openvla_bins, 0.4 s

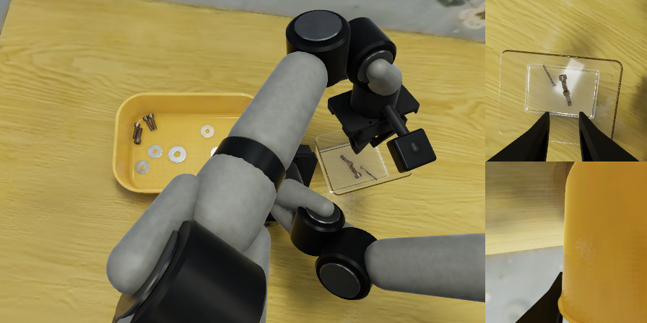R 39 -38 631, -13 -63 77, -98 -3 -19, 3. L 183 -27 600, 12 56 82, -93 35 -10, 26. Camera 656, 6 -28 -96

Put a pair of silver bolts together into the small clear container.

128 128 128 128 128 128 0 57 85 139 162 114 117 75
